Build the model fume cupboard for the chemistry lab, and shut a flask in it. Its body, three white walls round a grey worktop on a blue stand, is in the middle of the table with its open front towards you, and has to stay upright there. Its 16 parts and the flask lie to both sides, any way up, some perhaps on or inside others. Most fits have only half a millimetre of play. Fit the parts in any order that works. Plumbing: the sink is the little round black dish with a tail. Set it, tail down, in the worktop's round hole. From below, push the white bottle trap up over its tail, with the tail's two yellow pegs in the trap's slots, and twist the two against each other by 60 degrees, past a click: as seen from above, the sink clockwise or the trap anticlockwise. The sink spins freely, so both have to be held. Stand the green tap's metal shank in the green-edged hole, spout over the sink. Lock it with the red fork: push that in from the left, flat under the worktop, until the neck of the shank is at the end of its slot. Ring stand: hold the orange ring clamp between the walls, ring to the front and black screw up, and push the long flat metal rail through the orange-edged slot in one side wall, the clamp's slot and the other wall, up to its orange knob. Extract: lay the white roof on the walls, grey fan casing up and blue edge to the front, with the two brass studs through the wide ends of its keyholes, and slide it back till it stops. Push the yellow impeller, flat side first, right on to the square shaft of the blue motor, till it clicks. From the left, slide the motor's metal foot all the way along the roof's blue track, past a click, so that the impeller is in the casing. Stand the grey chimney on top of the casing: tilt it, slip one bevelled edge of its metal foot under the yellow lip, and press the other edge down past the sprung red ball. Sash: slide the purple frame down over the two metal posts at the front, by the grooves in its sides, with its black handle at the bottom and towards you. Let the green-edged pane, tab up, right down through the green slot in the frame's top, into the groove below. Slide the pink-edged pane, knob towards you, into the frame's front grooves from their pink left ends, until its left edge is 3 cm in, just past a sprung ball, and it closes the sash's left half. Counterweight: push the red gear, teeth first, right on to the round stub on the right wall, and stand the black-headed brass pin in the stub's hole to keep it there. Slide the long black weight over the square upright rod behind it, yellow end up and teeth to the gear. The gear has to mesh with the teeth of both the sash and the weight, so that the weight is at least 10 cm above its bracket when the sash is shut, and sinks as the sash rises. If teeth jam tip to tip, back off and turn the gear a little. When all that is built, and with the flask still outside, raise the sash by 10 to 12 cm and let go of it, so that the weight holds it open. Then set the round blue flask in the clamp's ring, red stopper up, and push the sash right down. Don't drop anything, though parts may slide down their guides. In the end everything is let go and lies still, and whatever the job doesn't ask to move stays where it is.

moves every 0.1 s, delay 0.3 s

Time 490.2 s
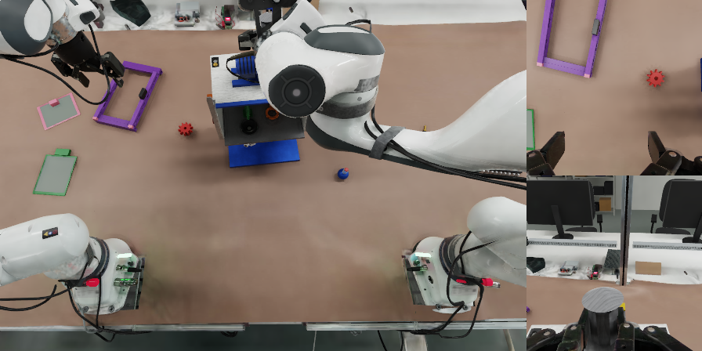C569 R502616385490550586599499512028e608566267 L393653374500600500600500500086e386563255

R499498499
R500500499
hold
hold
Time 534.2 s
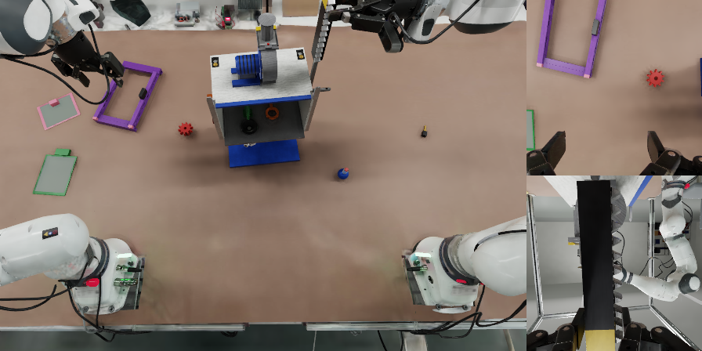C569 R532599380401500484516501401039e632563281 L393652375500600500600500500084e386563255

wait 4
R500501499
R500502499
R500503499
R500503500
R500503500
R500503500
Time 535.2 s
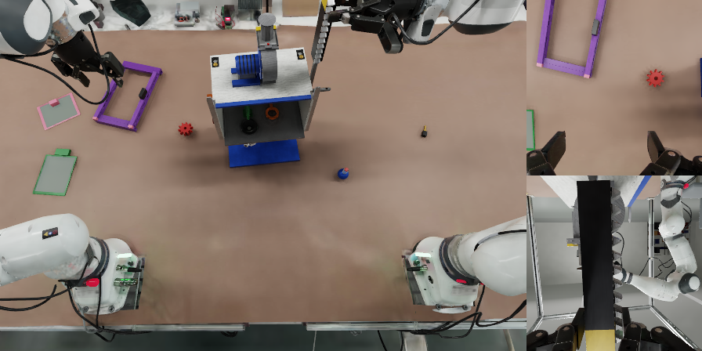C569 R532600379401500484516500401039e632563281 L393652375500600500600500500084e386563255

R500504500
R500504500
R500506501
R500508500
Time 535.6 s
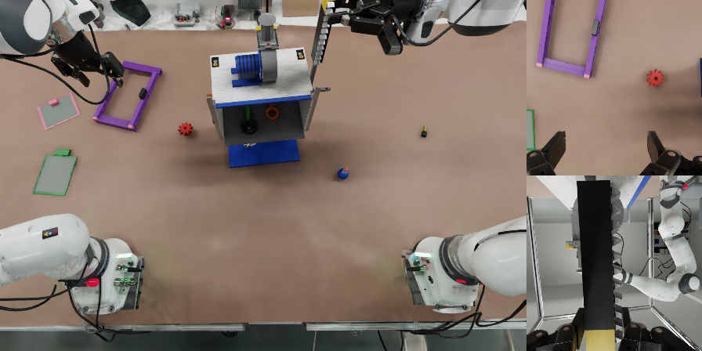C569 R532600379401500484516499401039e632563281 L393652375500600500600500500084e386563255

R499510500
R499513500
R498513500
R498515500
R498518500
R498519500
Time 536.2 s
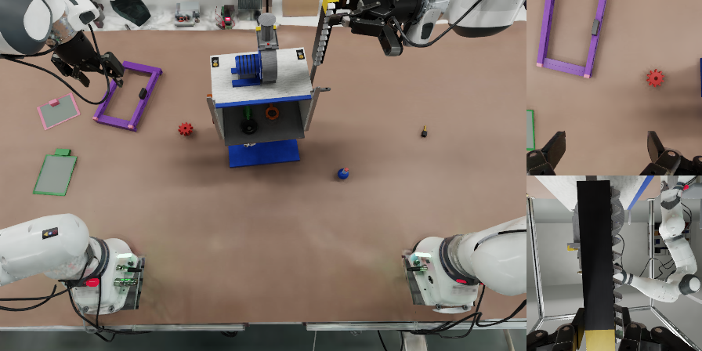C569 R532601379401500485515500401039e632563281 L393652375500600500600500500084e386563255

R498518501
R498516501
R497512501
R497508500
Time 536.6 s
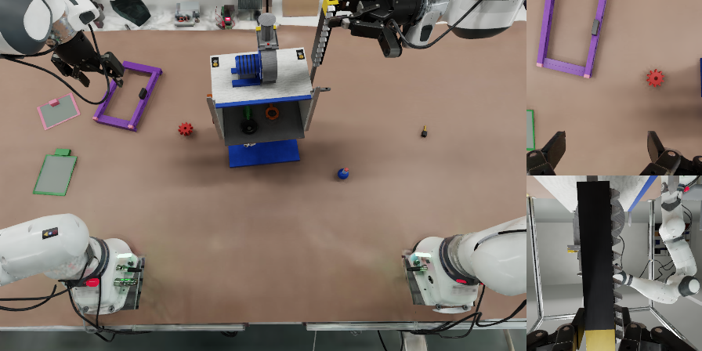C569 R532603379401500485515501401039e632563282 L393652375500600500600500500084e386563255

R497506500
R497504500
R497502500
R497500500
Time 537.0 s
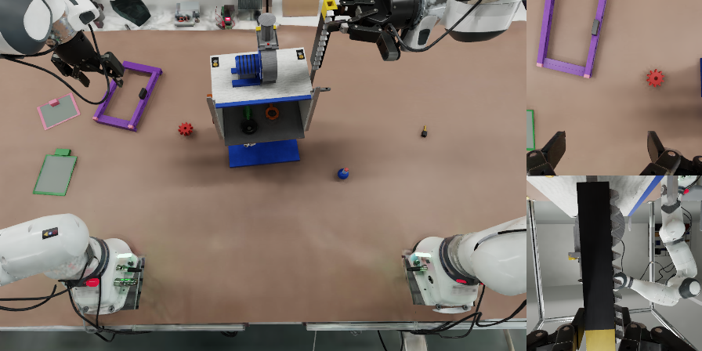C569 R532605379401500485515500401039e632563282 L393652375500600500600500500084e386563255

R498499500
R498498500
R498497500
R498497500
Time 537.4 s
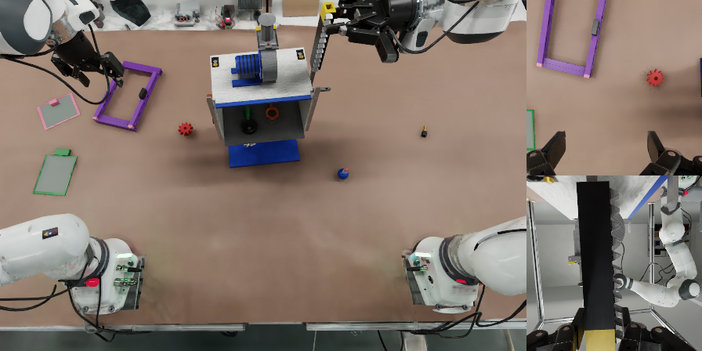C569 R532607379401501485515500401039e631563283 L393652375500600500600500500084e386563255

R498497500
R498497500
R498497500
R498497500
R499497500
R499497500
R499498500
R499506500
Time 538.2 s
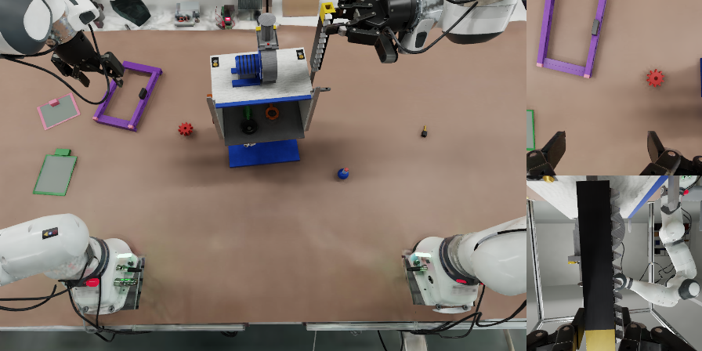C569 R532607379401500485515500401039e631563283 L393652375500600500600500500084e386563255

R499514500
R499522500
R500530500
R500538500
R500546500499500497490
R500554500499501495490
R500563500500501494490
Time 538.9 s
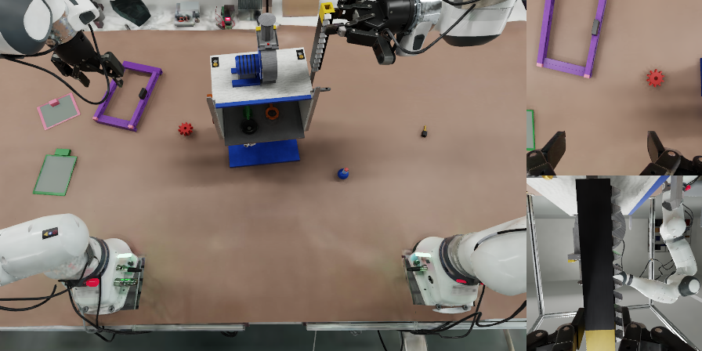C569 R532607379401496485515501401039e631564284 L393652375500600500600500500084e386563255

R500571500500501492490
R501579501500500491490
R501578501500500489490
R501578501500500488490
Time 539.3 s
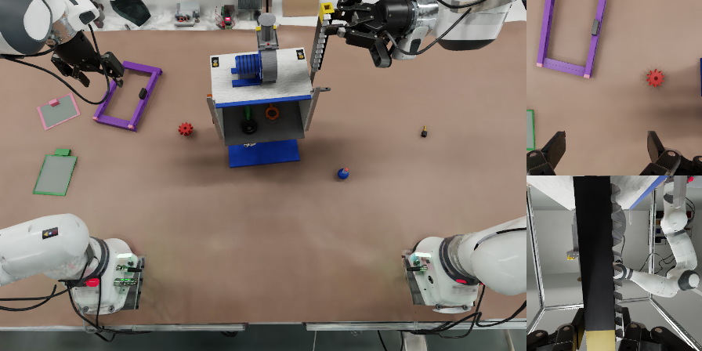C569 R532607379402491485515501401039e631564285 L393652375500600500600500500084e386563255

R501578501500501487490
R501578502500501486490
R501578502500501486490
R501578502500501486490
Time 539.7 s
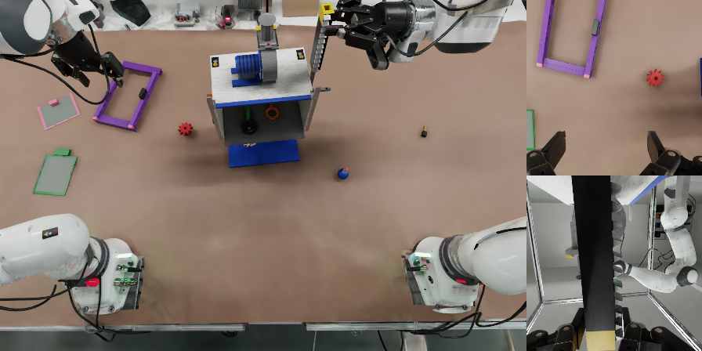C569 R532607379402488484515502401039e630564286 L393652375500600500600500500084e386563255

R501578502500501486490
R501578502500501486490
R501578502500501486490
R501578502500501486490
R501578502500501486490
R501578502500501486490
R501578502500501486490
R500500500500500500490
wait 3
R500499500
R500497501499499500490
R500496501
R500494501499499501490
R500492502
R501491502498498501490
R500491502
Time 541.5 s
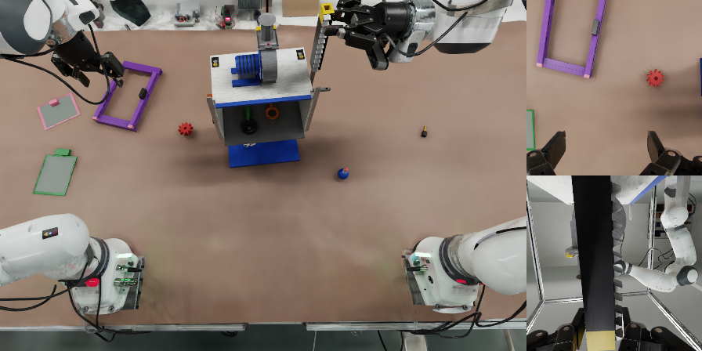C569 R532607379402487485515502401039e630564286 L393652375500600500600500500084e386563255

R500491502
R500491502
R500491502
R500491502
R500491502
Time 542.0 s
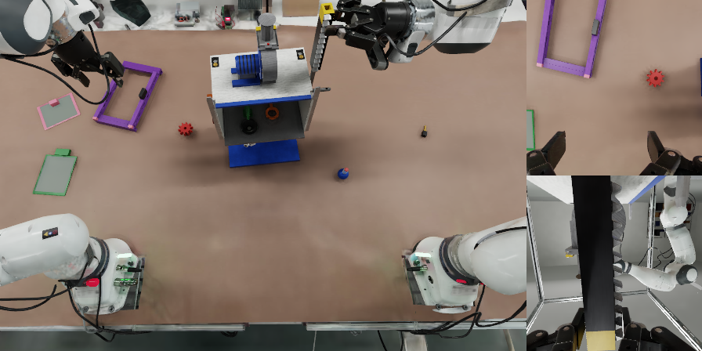C569 R532607379402487484516501401039e630564287 L393652375500600500600500500084e386563255

R500491501
R500491500
R500491500
R500492499
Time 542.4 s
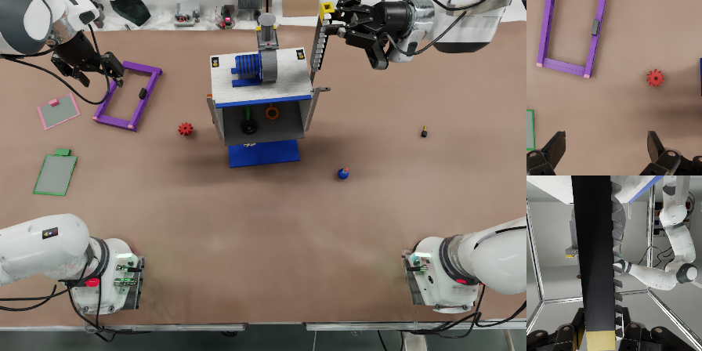C569 R532607380402486484516500401039e630565287 L393652375500600500600500500084e386563255

R500492499
R500492499
R500492499
R500492499
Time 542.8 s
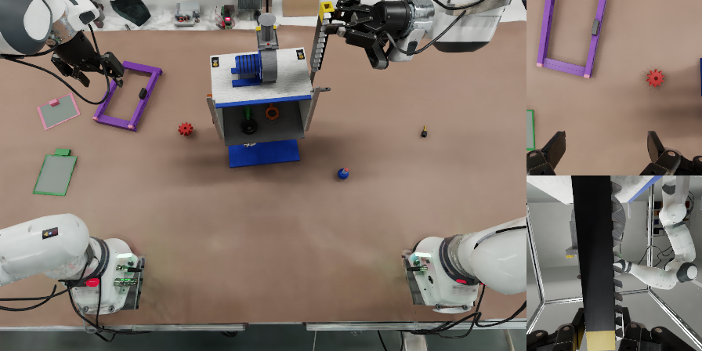C569 R532607380402487484517499401039e630565288 L393652375500600500600500500084e386563255

R501492499
R501492499
R500492499
R500492499
R500492499
R500494499
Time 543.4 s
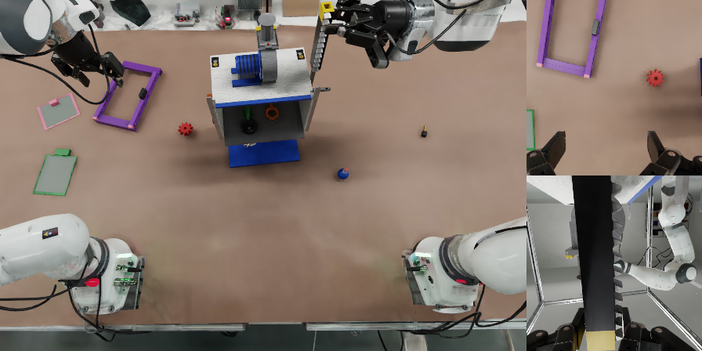C569 R532607380402487483517499401039e630565288 L393652375500600500600500500084e386563255

R500496499
R500498499
R500501499
R500503499
R500505499
R500507499
R500509499
R500512499
R500514499
R500514499
R500514500
R499514500
R499514500
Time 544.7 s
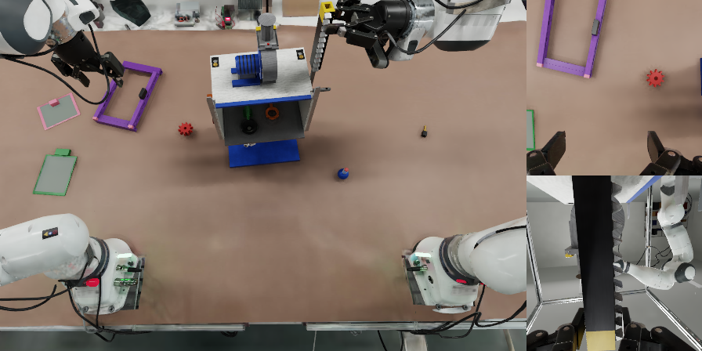C569 R532607380402486482518500402039e630565288 L393652375500600500600500500084e386563255

R499515500
R499515500
R499516500
R499516501
R499516501
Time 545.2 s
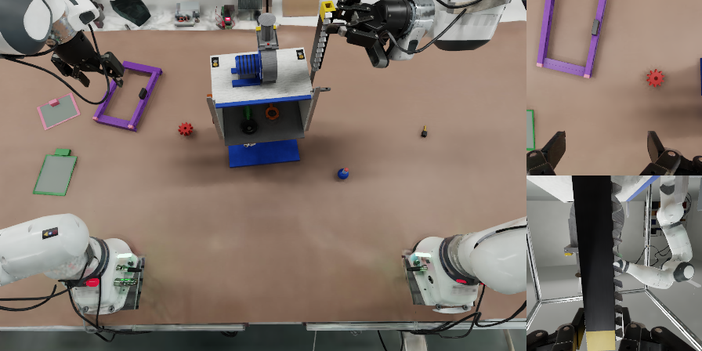C569 R532606379403486482518500402039e629565288 L393652375500600500600500500084e386563255

R499516501
R499516500
R500516500500502497490
R500516500500501497490
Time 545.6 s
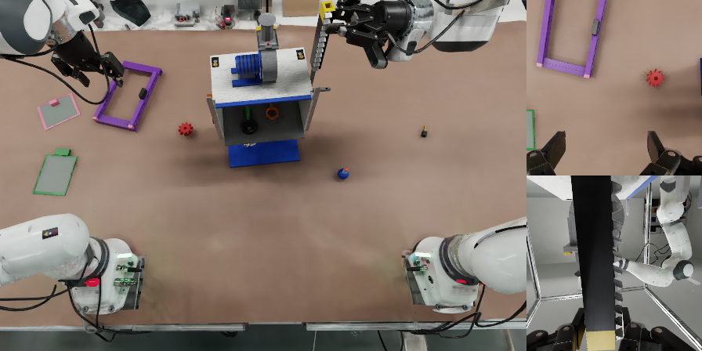C569 R532606379403484482518500402039e629565289 L393652375500600500600500500084e386563255

R500516500500501497490
R500516500500501497490
R501514500500501497490
R501512501
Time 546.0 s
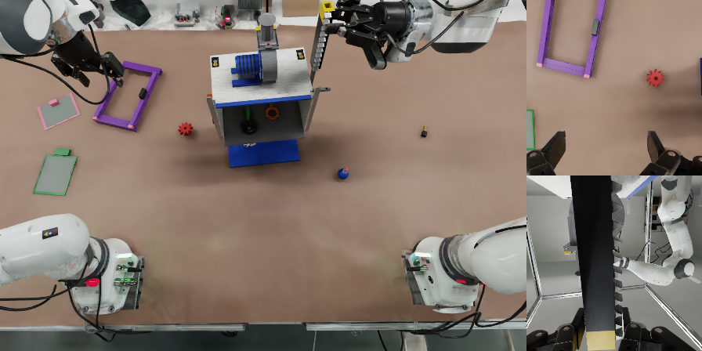C569 R532606379403483482518500402039e629565289 L393652375500600500600500500084e386563255

R502510501500501498490
R503509501
R504509501
R504510501
R505510501
R506511501
R506511501
R505511501
R505511501
R505511502
R505511502
R505511502
R505511502
R505511501
R504506501
R504497500
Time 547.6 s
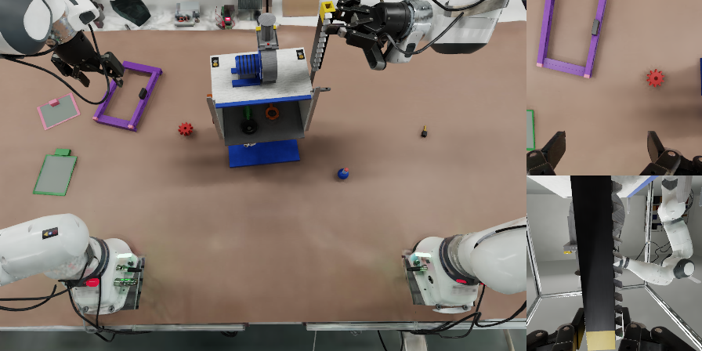C569 R532607379403483483517501401039e629565289 L393652375500600500600500500084e386563255

R503494500
R503494500
R503494500
R503494501
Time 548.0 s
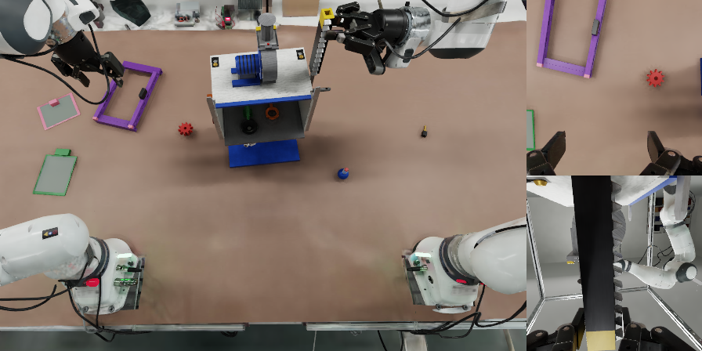C569 R532610380403484484516500401039e629565289 L393652375500600500600500500084e386563255

R503494501
R503494501
R503494501
R503494501
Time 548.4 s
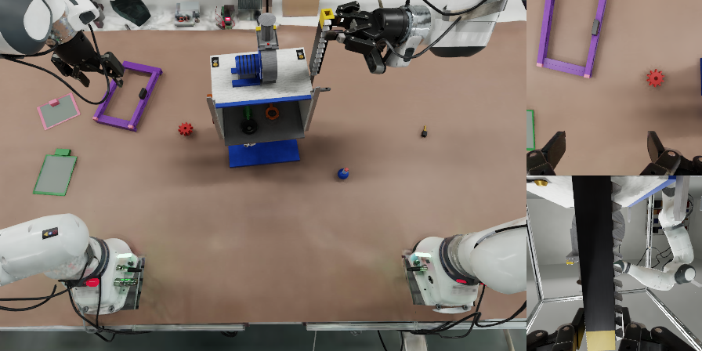C569 R532610379403485483517501401039e629565290 L393652375500600500600500500084e386563255

R503494501
R503498501
R503501501
R502505501
R502508501
R502512501499500500490
R502515501
R501519501
R501522501500500499490
R501526501
R501529501
R500534501
R500540501
R500548501
R500556501
R500563501
R500571501500501497490
R500571501500501496490
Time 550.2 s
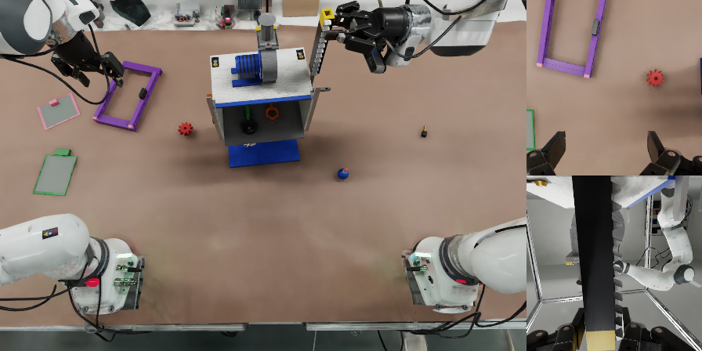C569 R532610379403484482518501402039e629566290 L393652375500600500600500500084e386563255

R500571501500502494490
R499571501500502494490
R499571501500502493490
R499571501500502493490
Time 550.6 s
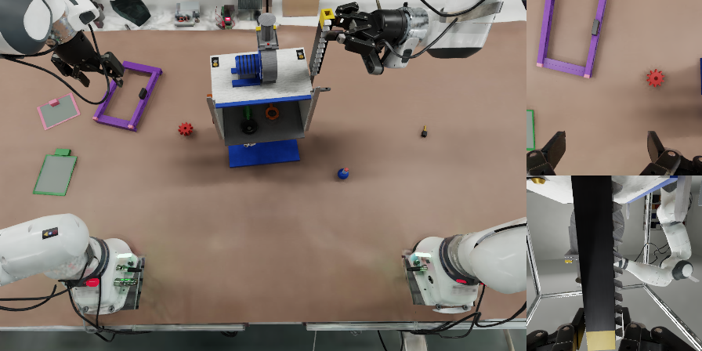C569 R533610379404481482518501402039e628566291 L393652375500600500600500500084e386563255

R499571501500502493490
R499571501500502493490
R500571501500502493490
R499571501500502493490
R499571501500502493490
R500571501500502493490
R499571501500502493490
R499571501500502493490
R500500500500500500490
hold
R500495500
R500495500
R500496500500500499490
R500497500500501498490
R499498500
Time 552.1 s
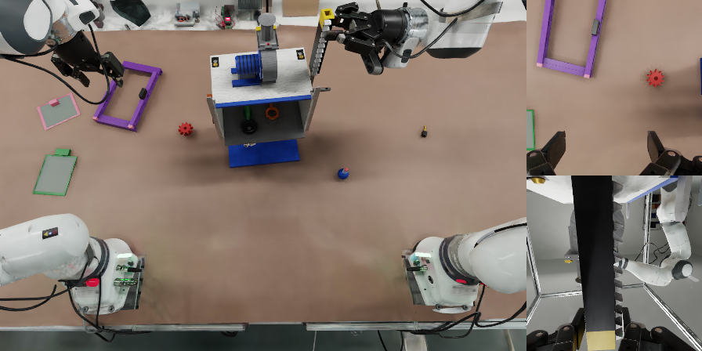C569 R532610379404481481519501402039e628566292 L393652375500600500600500500084e386563255

R499498500500502497490
R499498500500502498490
R499498500500502498490
R499501500
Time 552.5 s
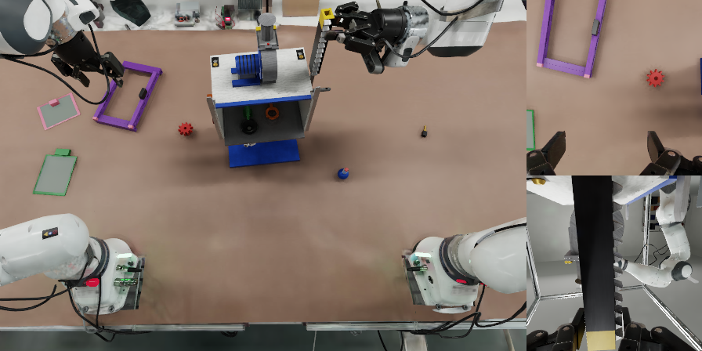C569 R532610379403483481519501402039e628566291 L393652375500600500600500500084e386563255

R499504500
R499507500
R499510500
R499514500
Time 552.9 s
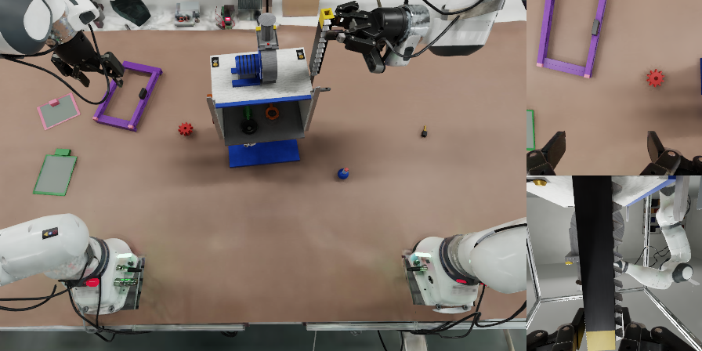C569 R532610380403484481519501402039e629566291 L393652375500600500600500500084e386563255

R499517500
R499520500
R499523500
R499526500
R499529500
R499532500
R499535500
R499535500
R499538500
R499540500
R499541500
R499543501
R499546501
R499547501
R499547501
R499547501
R499547501
R499547501
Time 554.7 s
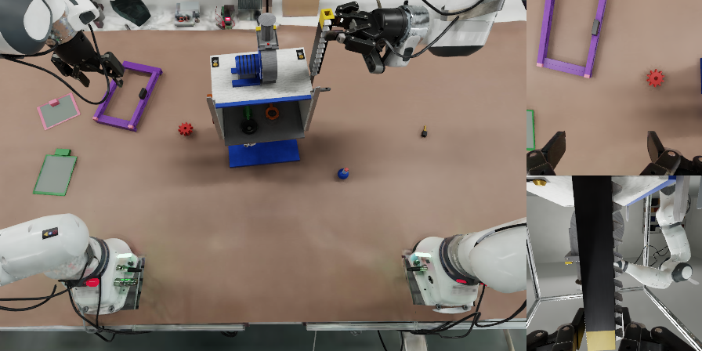C569 R532610379403483481519501402039e629566291 L393652375500600500600500500084e386563255

R499547501
R499546501
R499547501
R499547501
R499546501
R499546501
R499546501
R499546501
R499547501
R500500500500500500490
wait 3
R499502500
R498504500500501499490
R498506500
R497507500500502498490
R497508500
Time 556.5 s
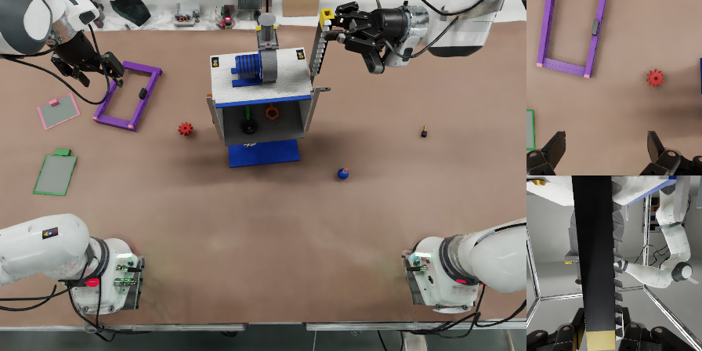C569 R532610379403483481519501402039e629566291 L393652375500600500600500500084e386563255

R496509500
R496510500
R496510500
R496510500
R496511499
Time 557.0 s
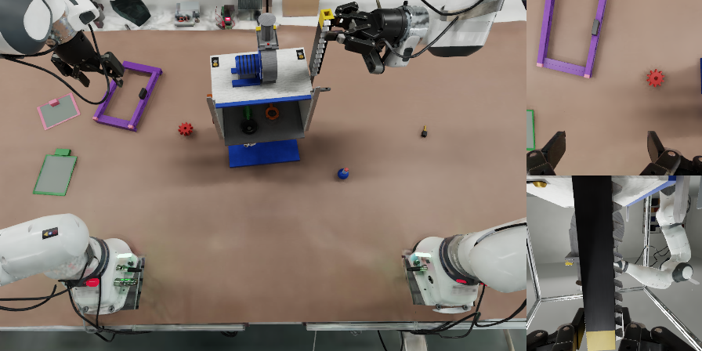C569 R532611380403484482519500402039e629566291 L393652375500600500600500500084e386563255

R496512499
R497514499
R497516500
R498517500
R498519500
R499521500
R499523500
R500526500
R500528500
R500530500
R500532500
R499534500
R499536500
R498538500
R498541500
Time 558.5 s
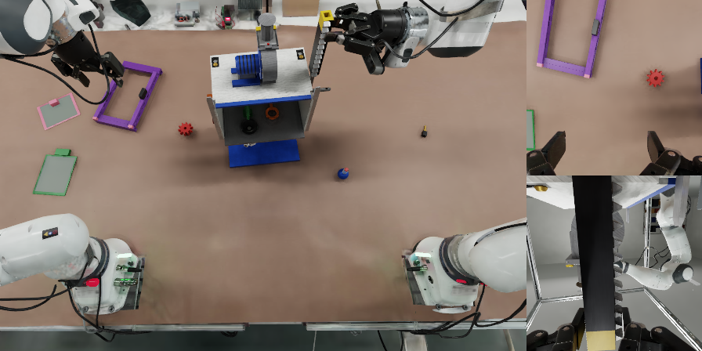C569 R532611380403484482518500402039e629566291 L393652375500600500600500500084e386563255

R498543500
R498545500
R499548500
R499551501
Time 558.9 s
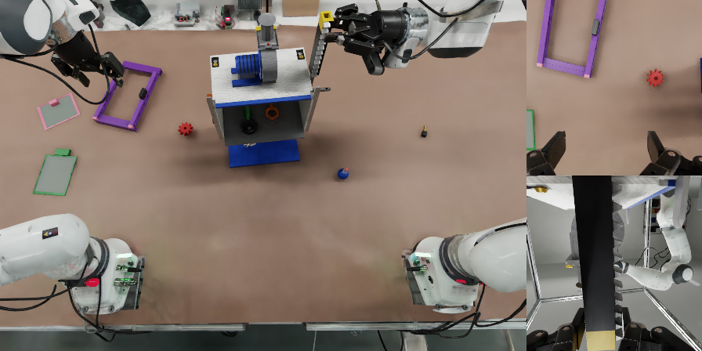C569 R532612379403484482518501402039e629566291 L393652375500600500600500500084e386563255

R499554501
R499557501
R499560500
R499563500500502497490
R498566500500502497490
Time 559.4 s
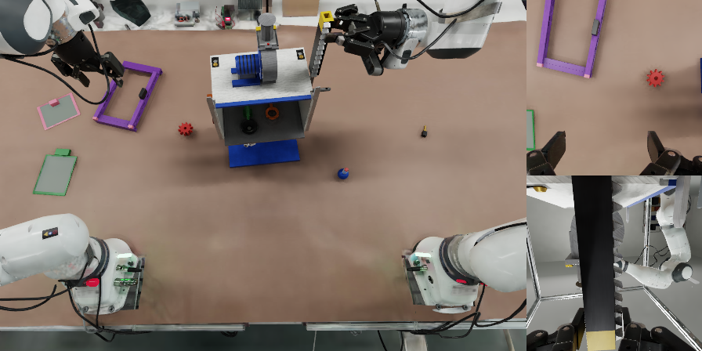C569 R532612379403482481519501402039e628566292 L393652375500600500600500500084e386563255

R498566500500502496490
R498565500500502496490
R498564500500502495490
R498550500500501497490
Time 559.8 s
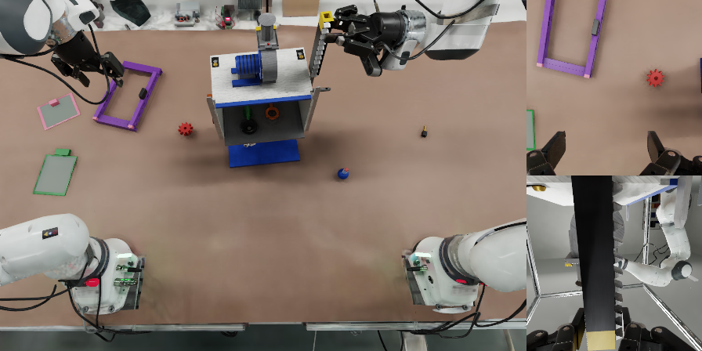C569 R532612379404481481519501402039e628567293 L393652375500600500600500500084e386563255

R498531500
R498518499
R498510499
R498504499
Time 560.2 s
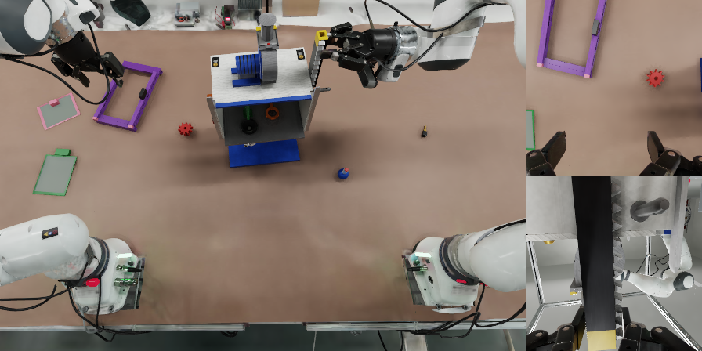C569 R533625380403484483518499402039e627568297 L393652375500600500600500500084e386563255

R498499500
R498496500
R498495500
R498495500
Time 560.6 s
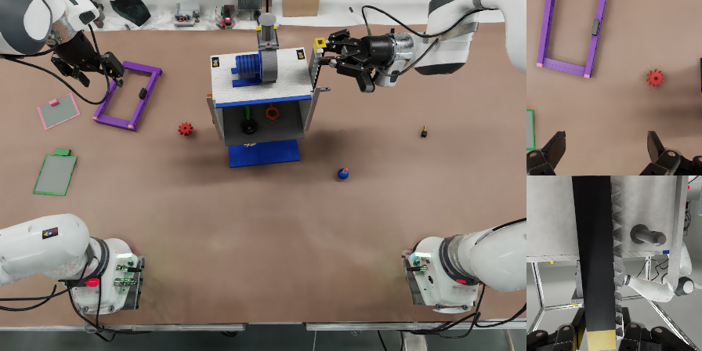C569 R533630380403485483517500402039e626569299 L393652375500600500600500500084e386563255

R498495500
R498495500
R498495500
R498495500
R498495500
R498499500
R498503500
R498507500500500499490
R498511500
R499514500
R499518500500499498490
R499522500
R499525500
R499527500
R499527500
R499523500
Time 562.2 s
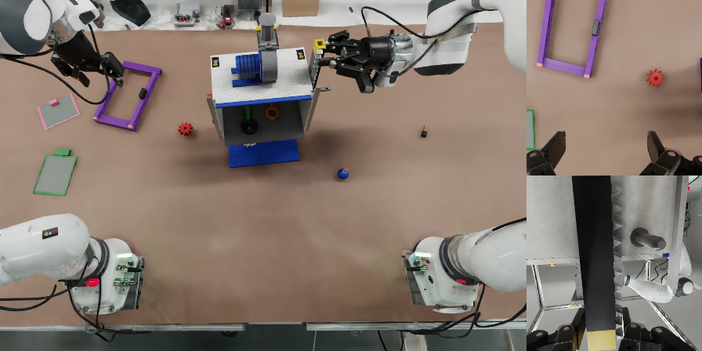C569 R532631380403485483517500402039e626570300 L393652375500600500600500500084e386563255

R500521500
R500520500
R500519500
R500520500
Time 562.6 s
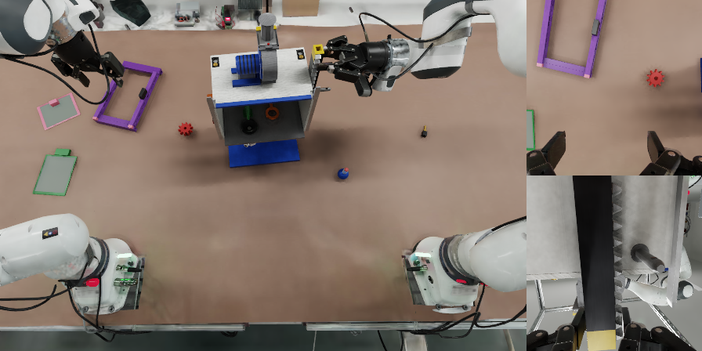C569 R532635380403486483517500401039e625571301 L393652375500600500600500500084e386563255

R500521500
R500520500
R500518500
R500515500
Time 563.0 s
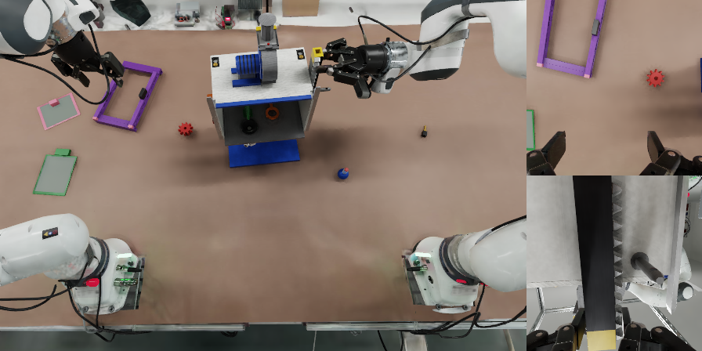C569 R532637380402486483517500401039e625571302 L393652375500600500600500500084e386563255

R500512500
R500511500
R500510500
R500508500
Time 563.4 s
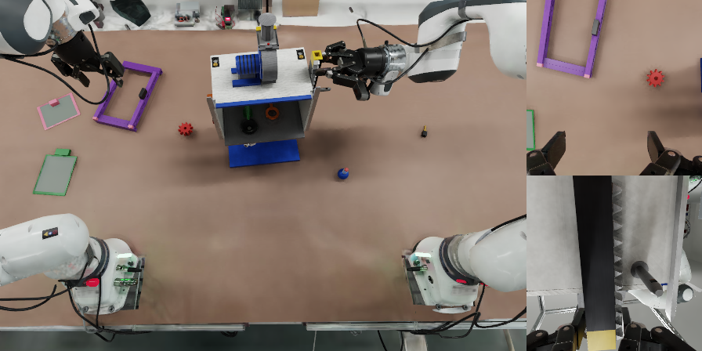C569 R532639380402486483517500401039e624572304 L393652375500600500600500500084e386563255

R500505500
R500502500
hold
hold
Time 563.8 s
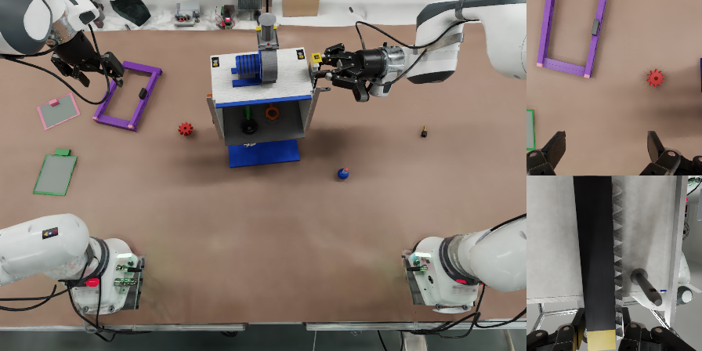C569 R532642380402487482518500402039e624573305 L393652375500600500600500500084e386563255

hold
R500500500
hold
R500500500500500500514
R500500500500500500510
R500500500500500500510
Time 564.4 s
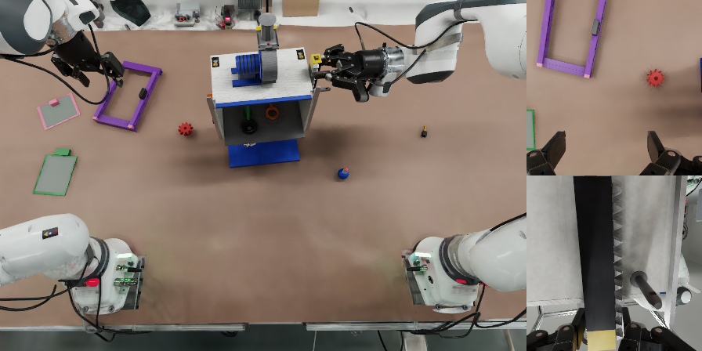C569 R532642380403487482518500402039e624573305 L393652375500600500600500500084e386563255

R500501500500500500506
R501502500
R501503499
R501503499
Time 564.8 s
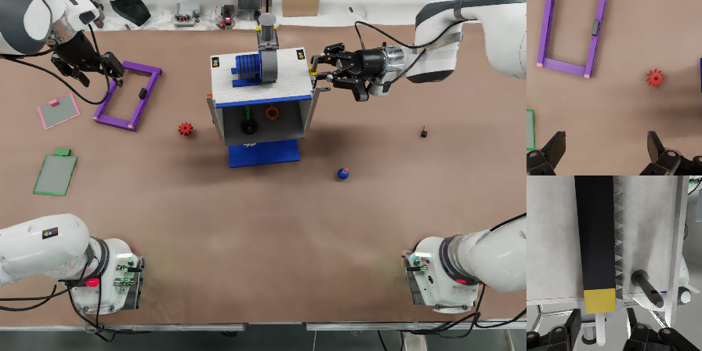C569 R532641380403487482518501402049e624573305 L393652375500600500600500500084e386563255

R501503499
R501502499
hold
hold
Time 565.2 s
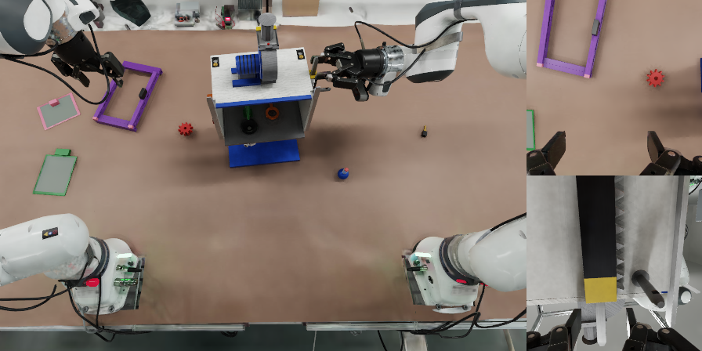C569 R532642380403487482518500402049e624573305 L393652375500600500600500500084e386563255

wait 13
R511500501 L493509507501501500500
R521502503 L486517515502502500500
R530503505 L478526523504503500493
R534503507 L471534526504504500493
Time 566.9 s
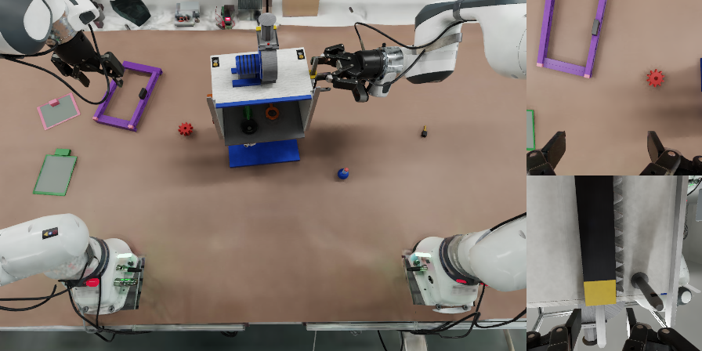C569 R533642380403487482519500402049e624573306 L393653375500600500600500500084e385563256

R534504508 L467537526504505500493
R529504507 L466537526504506500494
R524505506 L467536525504506500494
R520505505 L467535525504507500494
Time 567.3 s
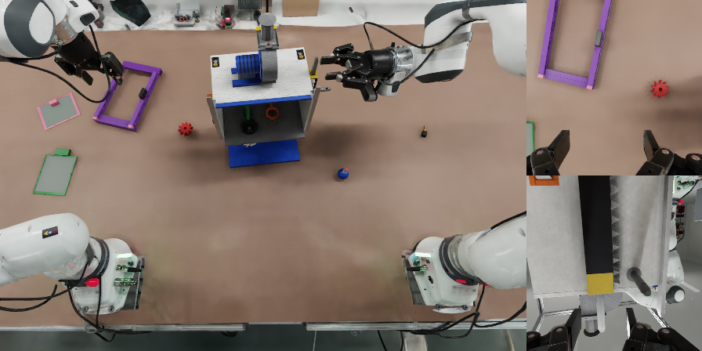C569 R542643381403487482519500402049e627573306 L388660383501600504600499499077e383562262

R513505504 L475526517503506501500
R507505503498500499500 L475526518504506501494
R502504502495500498500 L474526519504506501494
R499503501492500497500 L471528523505506502494
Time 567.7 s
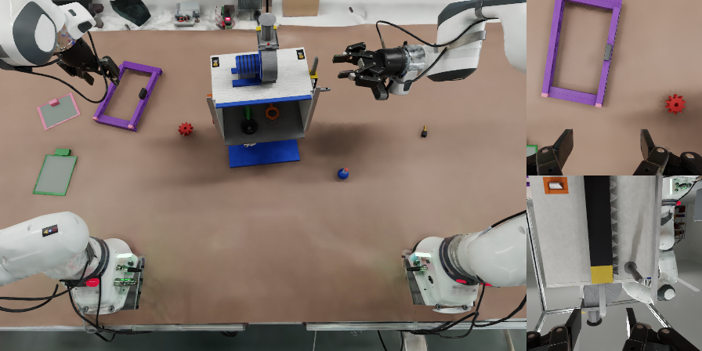C569 R549643382403487482518499402049e629573307 L379670391503600508600498495071e380562271

R499503502492500497500 L474524517504505502500
R498501502490500495500 L474526518504505501493
R497500501487500494500 L473527521504506501494
R496500501485500493500 L470528524504506501495
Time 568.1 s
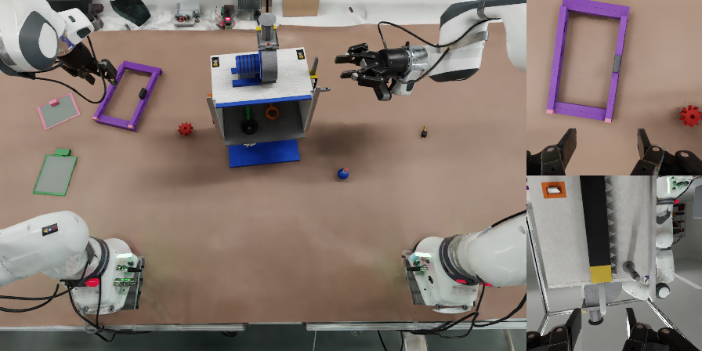C569 R549643382402487482519494402049e629573307 L373677397503599512600498492065e376563279

R496499501488501493500 L475522520503506501500
R495498500488501493500 L475524522503506501494
R495497499487501492500 L474525525504506501494
R494497498485501492500 L471528528505506501494
